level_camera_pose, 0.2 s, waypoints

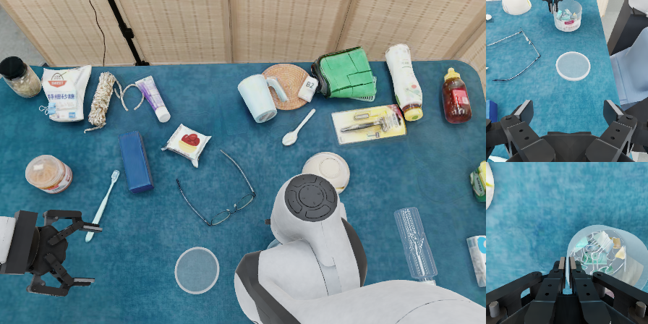R 83 765 124, 0 100 0, 0 0 -100, 4. L -294 664 76, 67 74 0, 0 0 -100, 85. Camera 828, -1 93 37, 100 2 0
R521691281500600500500500400004 L427666269567574500500500400085

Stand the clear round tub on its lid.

R521683281500600500501500400000 L427666269566575500500500400085
